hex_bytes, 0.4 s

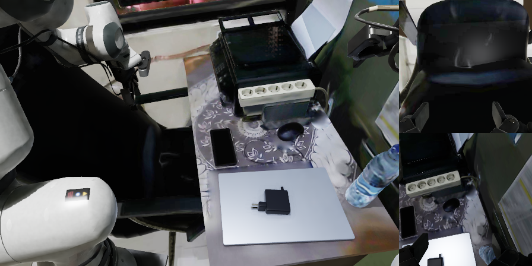R 306 305 406, 7 87 50, 98 2 -18, 89. L -295 630 723, 6 99 -8, 5 -8 -100, 89. Camera 712, -7 75 66, 100 9 0

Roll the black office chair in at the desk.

8008008008008008000007FE7FA7FE800800800013
